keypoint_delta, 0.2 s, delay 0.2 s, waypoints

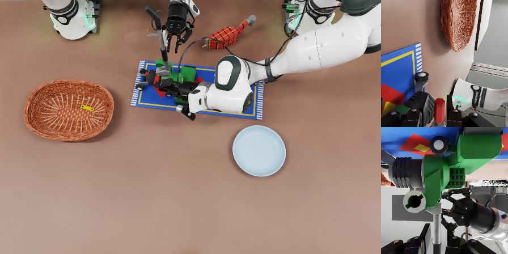R -84 888 633, -13 15 -98, 99 1 -13, 27. L -131 925 491, -85 37 36, -39 -92 3, 28. Camera 1039, -2 94 33, 100 2 0

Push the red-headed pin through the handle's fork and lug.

R491499498503524505494524505 L496495491497514483515507521
